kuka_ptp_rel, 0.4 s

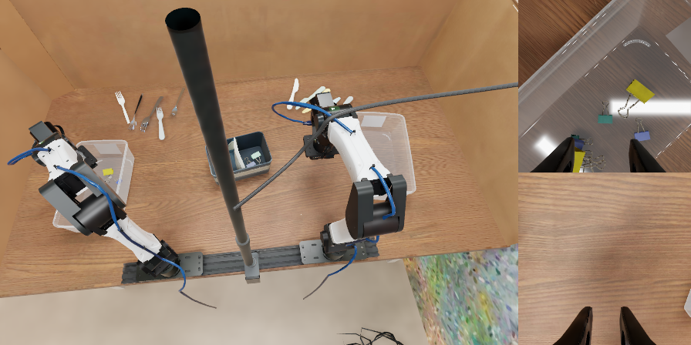R joints 5 79 66 -68 1 5, 268 -232 164, 16 0 -99, 0 -100 0, 19. L joints 40 99 76 -44 -2 -2, 312 513 133, 27 26 -93, 67 -74 -1, 36. Camera -188 -23 965, 46 -2 -89, -9 -100 -2

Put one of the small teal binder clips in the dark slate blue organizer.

R: GRIP(19.4)
L: PTP_REL {A1 0.21, A2 1.89, A3 -3.43, A4 4.89, A5 0.29, A6 0.29}
L: GRIP(35.4)
